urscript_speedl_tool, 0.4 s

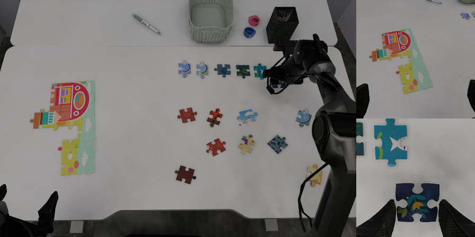R 337 802 510, 0 97 23, 100 0 0, 43. L -294 618 115, 9 53 84, 99 2 -12, 100. Camera 863, 2 91 42, 100 -2 0

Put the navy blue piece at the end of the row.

speedl(in_tool([0.089, 0.045, 0.110, -0.01, 0.08, 0.02]), a=5) # right
rq_move(157) # right
speedl(in_tool([0.000, 0.000, 0.000, 0.00, 0.00, 0.00]), a=5) # left
rq_move(0) # left
